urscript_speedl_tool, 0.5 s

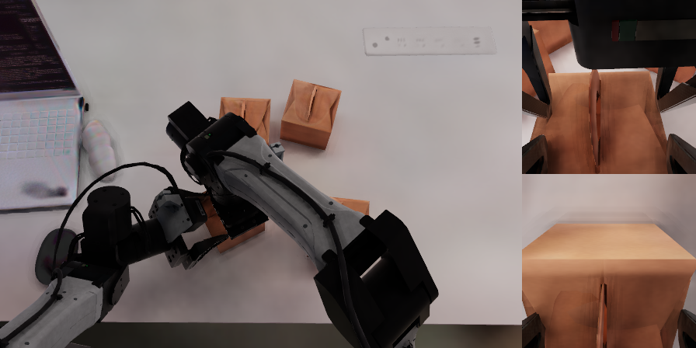R -48 729 222, 0 100 0, 48 0 -88, 84. L -85 728 200, 81 42 42, 46 0 -89, 77. Camera 825, 0 93 36, 100 0 0

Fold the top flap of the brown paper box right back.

speedl(in_tool([0.000, 0.000, 0.000, 0.01, -0.01, 0.00]), a=5) # right
rq_move(86) # right
speedl(in_tool([0.000, 0.001, 0.000, 0.00, -0.01, 0.00]), a=5) # left
rq_move(56) # left
